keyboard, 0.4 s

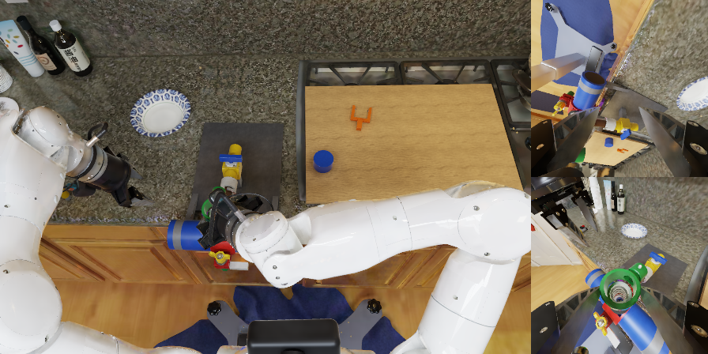R -159 800 362, -47 70 54, 76 0 65, 55. L -335 828 438, 29 95 15, -44 -2 90, 65. Camera 1031, -6 87 49, 100 7 0

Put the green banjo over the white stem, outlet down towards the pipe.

R> a3 s3 x40 L> x1
